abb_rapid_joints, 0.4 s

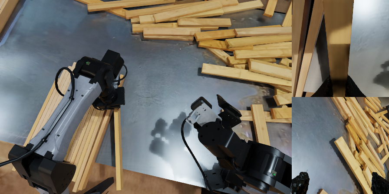R joints 48 54 53 -48 49 -14, 250 -225 248, 84 -20 -51, 28 -64 71, 70. L joints -32 125 119 -88 7 -25, 336 84 131, -12 -6 -99, -11 -99 7, 15. Camera 141 6 750, 32 -7 -94, -18 -98 1
T_ROB_R: MoveAbsJ [47.9,54.1,52.6,-47.9,48.9,-14.3], vmax, fine, tool0;
T_ROB_R: g_MoveTo 69.9;
T_ROB_L: MoveAbsJ [-31.6,125.1,118.9,-87.5,6.6,-25.3], vmax, fine, tool0;
T_ROB_L: g_MoveTo 15.5;

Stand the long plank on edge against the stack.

T_ROB_R: MoveAbsJ [47.9,54.1,52.7,-47.9,48.9,-14.2], vmax, fine, tool0;
T_ROB_R: g_MoveTo 70.2;
T_ROB_L: MoveAbsJ [-33.4,129.6,115.2,-85.4,2.1,-9.6], vmax, fine, tool0;
T_ROB_L: g_MoveTo 0.0;
